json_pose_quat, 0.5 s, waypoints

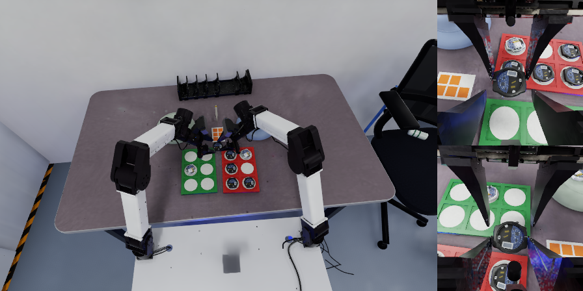R 383 2 90, -7 70 -71, 100 9 -1, 46. L 380 39 92, 6 -70 -71, -100 -10 2, 60. Camera -169 34 919, 55 -2 -83, -6 -100 -1
{"right": {"position": [0.383, 0.002, 0.090], "rotation": [0.285, -0.624, -0.682, -0.253], "gripper": 0.046}, "left": {"position": [0.380, 0.039, 0.092], "rotation": [0.262, 0.687, -0.618, 0.277], "gripper": 0.060}}

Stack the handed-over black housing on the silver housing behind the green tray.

{"right": {"rotation": [0.285, -0.623, -0.682, -0.254], "gripper": 0.033}, "left": {"position": [0.382, 0.030, 0.088], "rotation": [0.264, 0.692, -0.609, 0.283], "gripper": 0.033}}
